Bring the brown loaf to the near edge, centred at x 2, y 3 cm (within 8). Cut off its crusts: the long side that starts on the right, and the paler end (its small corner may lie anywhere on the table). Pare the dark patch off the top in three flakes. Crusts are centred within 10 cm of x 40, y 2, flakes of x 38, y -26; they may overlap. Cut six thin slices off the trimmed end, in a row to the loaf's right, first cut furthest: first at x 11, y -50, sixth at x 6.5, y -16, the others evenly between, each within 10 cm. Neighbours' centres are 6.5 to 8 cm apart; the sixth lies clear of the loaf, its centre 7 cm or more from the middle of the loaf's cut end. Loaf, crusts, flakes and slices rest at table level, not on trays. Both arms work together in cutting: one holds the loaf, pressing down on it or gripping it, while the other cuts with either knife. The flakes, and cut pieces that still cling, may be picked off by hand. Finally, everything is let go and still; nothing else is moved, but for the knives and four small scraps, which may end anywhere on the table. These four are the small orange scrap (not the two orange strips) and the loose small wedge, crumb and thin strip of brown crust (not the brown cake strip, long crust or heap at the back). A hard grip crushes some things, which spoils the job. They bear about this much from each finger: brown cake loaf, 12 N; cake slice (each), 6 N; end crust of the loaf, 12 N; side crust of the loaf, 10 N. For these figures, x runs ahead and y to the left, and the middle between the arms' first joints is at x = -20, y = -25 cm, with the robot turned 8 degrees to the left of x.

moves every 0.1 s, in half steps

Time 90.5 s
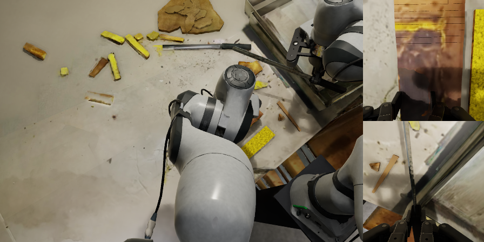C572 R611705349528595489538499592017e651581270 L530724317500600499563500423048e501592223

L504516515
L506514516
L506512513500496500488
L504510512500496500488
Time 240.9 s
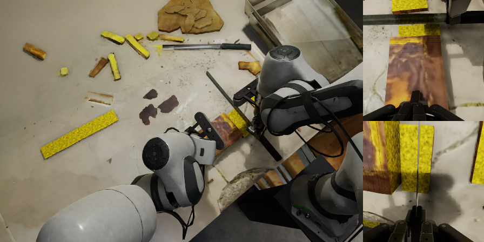C572 R566726308506595469578515561017e612569276 L521724302541587527554501416001e461587215

L504496501499494497500
R493498500 L504496501499494497500
R485492497497502505490 L504496501499494497500
R483490496498502506490 L504496501499494497500
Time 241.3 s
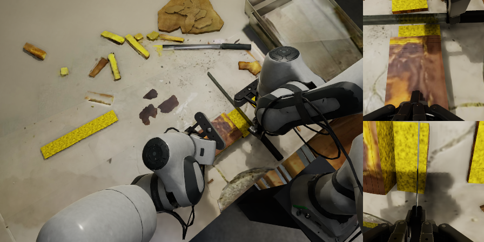C572 R567727308507595469578514561017e607568275 L521724302541587527554501416001e461587215

R487492498 L504496501499494497500
R488492499 L504496501499494497500
R491492499 L504496501499494497500
R493492500 L504496501499494497500
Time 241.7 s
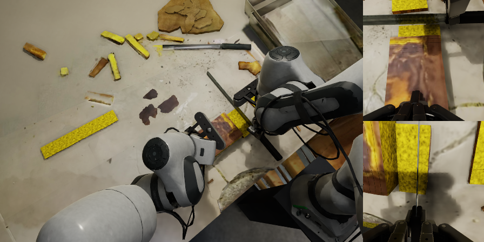C572 R566727308507595469578515561017e607568275 L521724302541587527554501416001e461587215

R494494498 L504496501499494497500
R495494497 L504496501499494497500
R496496495 L504496501499494497500
R499498494 L504496501499494497500
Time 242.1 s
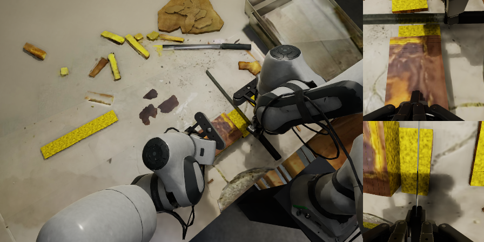C572 R565726308505595469578516561017e609568274 L521724302541587527554501416001e461587215

R501500496 L504496501499494497500
R503500495 L504496501499494497500
R505502496 L504496501499494497500
R504502498 L504496501499494497500
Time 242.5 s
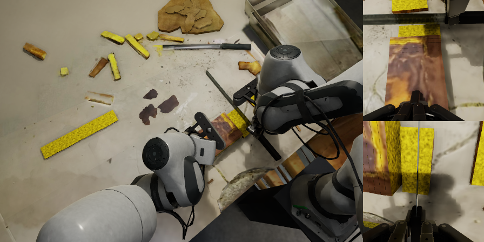C572 R565726308505595469578516561017e609568274 L521724302541587527554501416001e461587215

L504496501499494497500
L504496501499494497500
L504496501499494497500
R513504506499500497490 L504496501499494497500
R521506512502500494490 L504496501499494497500
R530508520504500493490 L504496501499494497500
R537510527507498490490 L504496501499494497500
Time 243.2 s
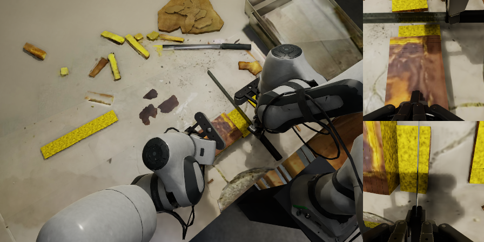C572 R566726309505595468578516560017e609568274 L521724302541587527554501416001e461587215

R534510525507496490490 L504496501499494497500
R527508521507496490490 L504496501499494497500
R520520516506496492490 L504496501499494497500
R517532514506496492490 L504496501499494497500
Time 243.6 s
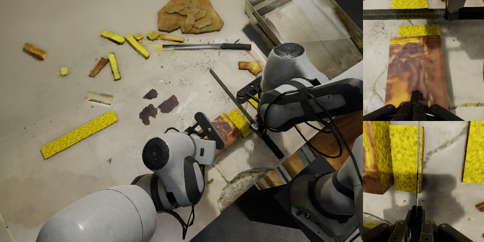C572 R568726310505595469579515560017e609568274 L521724302541587527554501416001e461587215

R517542514506496492490 L504496501499494497500
R515552513506496492490 L504496501499494497500
R519548515506496487490 L504496501499494497500
R522540517507494486490 L504496501499494497500
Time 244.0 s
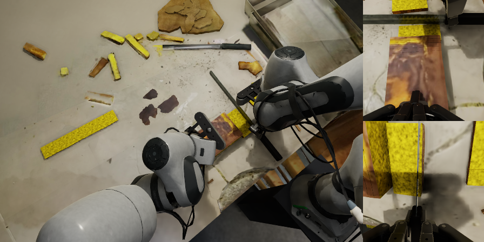C572 R568729309503594467579518559017e603568275 L521724302541587527554501416001e461587215

R520528521509494487490 L504496501499494497500
R508518517508494491490 L504496501499494497500
R500516514507496493490 L504496501499494497500
R500516514507496493490 L504496501499494497500
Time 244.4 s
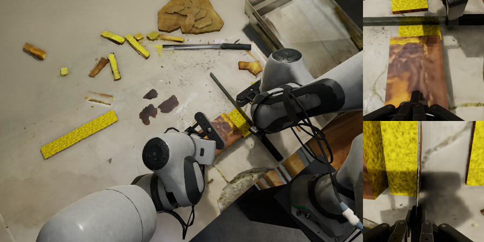C572 R569731309505595468579516559017e599569276 L521724302541587527554501416001e461587215

R498516511507496493490 L504496501499494497500
R493516507507496493490 L504496501499494497500
R494516508508496491490 L504496501499494497500
R491516506508494491490 L504496501499494497500
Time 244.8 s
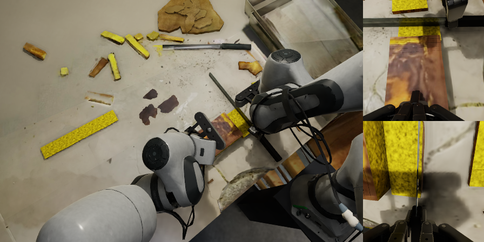C572 R567731308505595468579516560017e599569275 L521724302541587527554501416001e461587215

R491516503507496490490 L504496501499494497500
R491516503507496490490 L504496501499494497500
R497518505507498490490 L504496501499494497500
R500518507507498490490 L504496501499494497500
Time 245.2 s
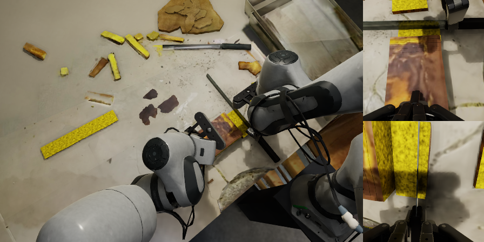C572 R566731307505595468578516560017e599569275 L521724302540587527554501416001e461587215

R503518509507498490490 L504496501499494497500
R505518511507498490490 L504496501499494497500
R507518512507498490490 L504496501499494497500
R507518512507498490490 L504496501499494497500
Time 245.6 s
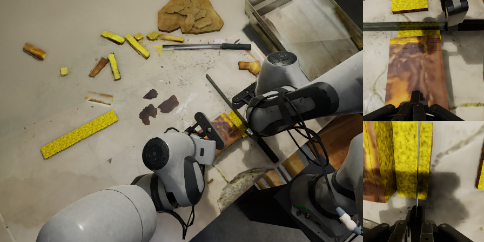C572 R565731307505595468578516560017e598569275 L521724302540587527554501416001e461587215

R509516511507498490490 L504496501499494497500
R509512511506498492490 L504496501499494497500
R509512511506498492490 L504496501499494497500
R509510511504500493490 L504496501499494497500
R509510511504500493490 L504496501499494497500
R509496511504500493490 L504496501499494497500
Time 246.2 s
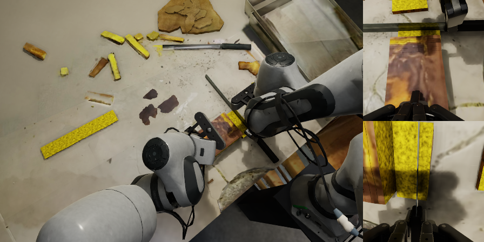C572 R565732307506595469578515561017e596569275 L521724302540587527554501416001e461587215

R508482510504500493490 L504496501499494497500
R514474514504500493490 L504496501499494497500
R519468518 L504496501499494497500
R524472518 L504496501499494497500
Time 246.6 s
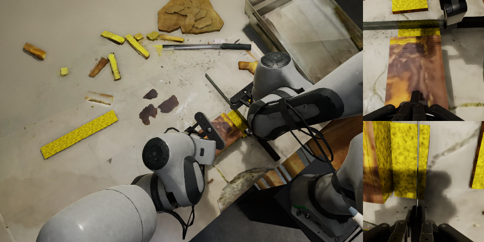C572 R566730309511595472578510562017e599569275 L521724302540587527554501416001e461587215

R527476518 L504496501499494497500
R525482517 L504496501499494497500
R524484514 L504496501499494497500
R524486514 L504496501499494497500
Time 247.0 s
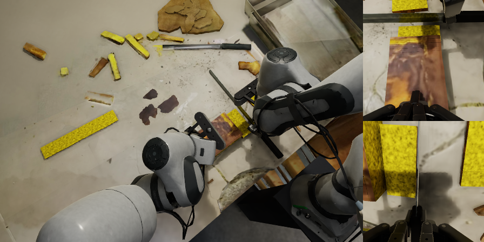C572 R569729311510595472579510561017e602568275 L521724302540587527554501416001e461587215

R524486514 L504496501499494497500
R519486511 L504496501499494497500
R516486508 L504496501499494497500
R513486506 L504496501499494497500
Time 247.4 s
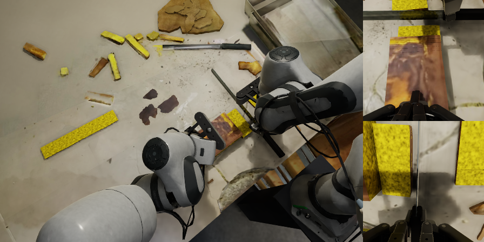C572 R570729311510595472579510560017e603569275 L521724302540587527554501416001e461587215

R511486505 L504496501499494497500
R507488504 L504496501499494497500
R502490501 L504496501499494497500
R498494499 L504496501499494497500
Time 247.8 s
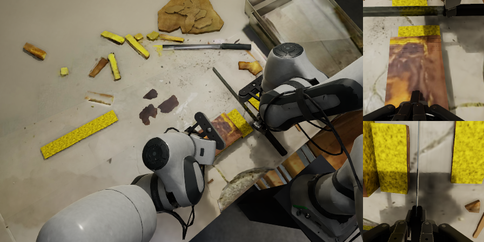C572 R572728312509595471579511561017e606568275 L521724302540587527555501416001e461587215

L504496501499494497500
L504496501499494497500
R502504497 L504496501499494497500
R504504498 L504496501499494497500
R504504498 L504496501499494497500
R504510498 L504496501499494497500
R504516498 L504496501499494497500
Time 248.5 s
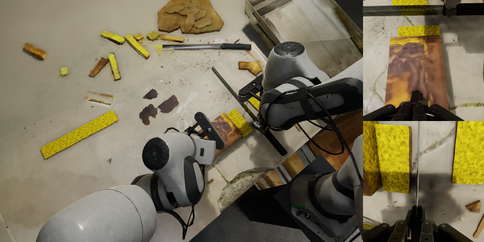C572 R571727312508595471578512561017e608568275 L521724302540587527555501416001e461587215

R504522498 L504496501499494497500
R503528499 L504496501499494497500
R501532503 L504496501499494497500
R503536507 L504496501499494497500
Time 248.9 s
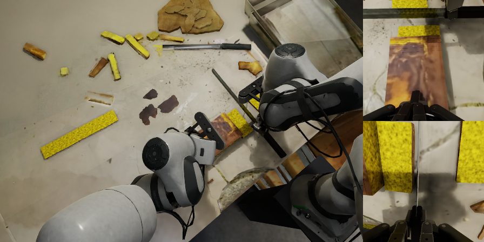C572 R570728311507595469579514560017e606568275 L521724302540587527555501416001e461587215

R508538510503498495490 L504496501499494497500
R510538514504496493490 L504496501499494497500
R512532515504496493490 L504496501499494497500
R509526518507498493490 L504496501499494497500
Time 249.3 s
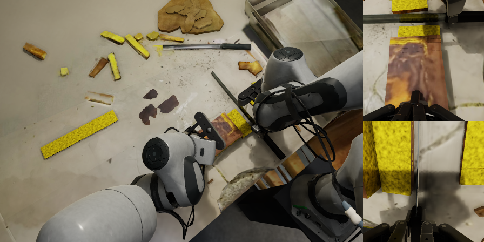C572 R571731310507595468578514561017e600569276 L521724302540587527555501416001e461587215

R505518518506498494490 L504496501499494497500
R501514517505498496490 L504496501499494497500
R499512516 L504496501499494497500
R499512516 L504496501499494497500
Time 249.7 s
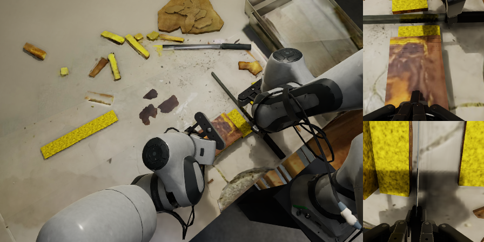C572 R571732310507595469578514561017e598569276 L521724302540587527555501416001e461587215

R498512513505500496490 L504496501499494497500
R497512508503500495490 L504496501499494497500
R497508501 L504496501499494497500
R495506497 L504496501499494497500
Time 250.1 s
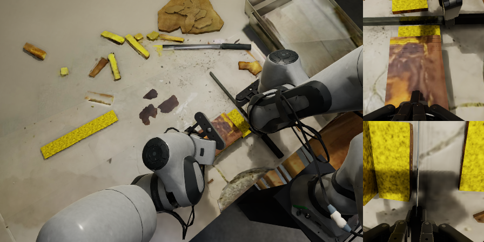C572 R570733311509595471578512562017e594569276 L521724302540587527555501416001e461587215

R492504494 L504496501499494497500
R490502493 L504496501499494497500
R488502492 L504496501499494497500
R488502492 L504496501499494497500
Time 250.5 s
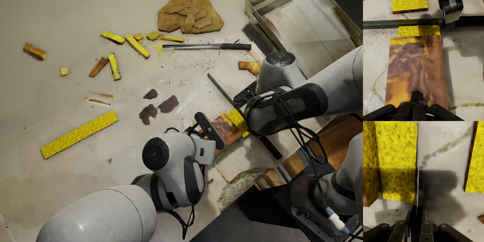C572 R568733310509595471577512563017e592570275 L521724302540587527555501416001e461587215

R488502492 L504496501499494497500
R488502492 L504496501499494497500
R492502494 L504496501499494497500
R493502496 L504496501499494497500
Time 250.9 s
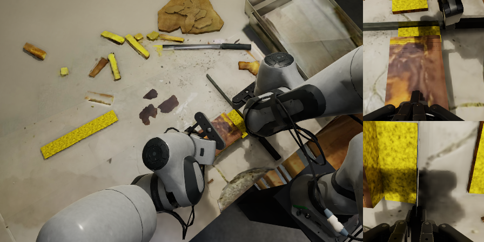C572 R567733309509595471577512563017e592570275 L521724302540587527555501416001e461587215

R493502496 L504496501499494497500
R493500496 L504496501499494497500
R495500497 L504496501499494497500
R495500497 L504496501499494497500
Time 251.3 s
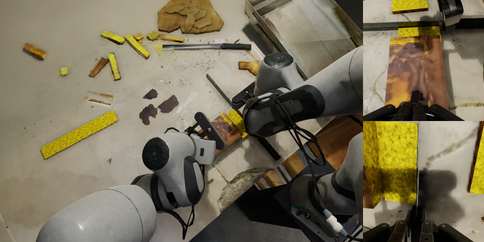C572 R567733309509595471577512562017e592570275 L521724302540587527555501416001e461587215

R495500497 L504496501499494497500
R495500497 L504496501499494497500
R495500497 L504496501499494497500
R497500498 L504496501499494497500
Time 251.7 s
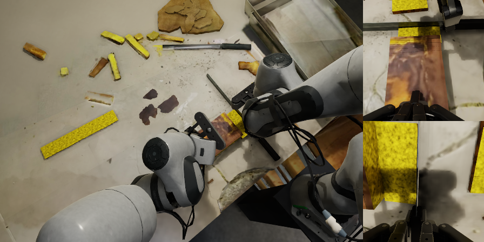C572 R567734309509595471578511562017e591570275 L521724302540587527555501416001e461587215

L504496501499494497500
L504496501499494497500
L504496501499494497500
L504496501499494497500
R495498497 L504496501499494497500
R493498496 L504496501499494497500
R492498494 L504496501499494497500
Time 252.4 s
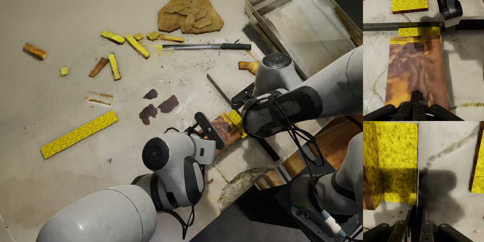C572 R567734309510595471578511561017e591570275 L521724302540587527555501416001e461587215

R492498494 L504496501499494497500
R493496496 L504496501499494497500
R493494496 L504496501499494497500
R495490497 L504496501499494497500
